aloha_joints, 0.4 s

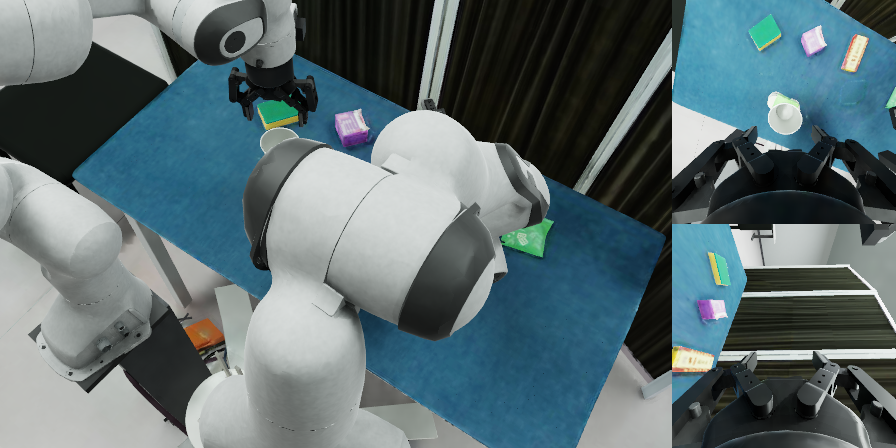R joints 21 8 -17 -144 130 108 68, 565 -50 265, 64 77 0, 0 0 100, 85. L joints 7 -27 -20 -145 -10 119 -81, 388 146 291, -1 0 -100, 50 -87 0, 85. Camera -84 -366 1062, 41 33 -85, 62 -78 0
[0.118, -0.471, -0.353, -2.524, -0.181, 2.070, -1.419, 1.00, 0.362, 0.135, -0.290, -2.514, 2.277, 1.878, 1.182, 1.00]

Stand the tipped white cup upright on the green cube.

done
